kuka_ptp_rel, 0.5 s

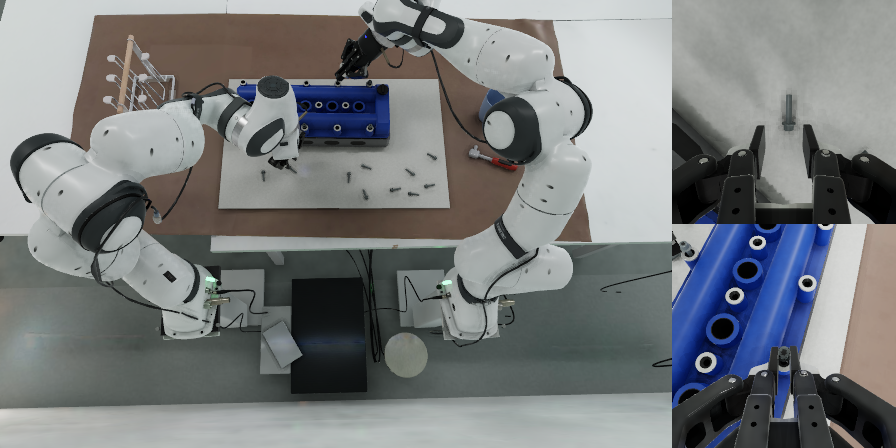R joints -9 30 34 -96 31 124 -101, 585 -31 130, -19 64 -74, 96 28 -1, 12. L joints -41 -6 -4 -142 -2 136 87, 344 120 52, -4 2 -100, -80 60 4, 33. Camera -181 -22 1149, 29 0 -96, 0 -100 0

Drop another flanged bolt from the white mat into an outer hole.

R: PTP_REL {A1 0.02, A2 -0.06, A3 -0.02, A4 0.17, A5 -0.03, A6 -0.16, A7 0.12}
R: GRIP(0.0)
L: PTP_REL {A1 -0.30, A2 1.85, A3 6.01, A4 0.79, A5 -19.13, A6 -3.72, A7 19.52}
L: GRIP(33.3)
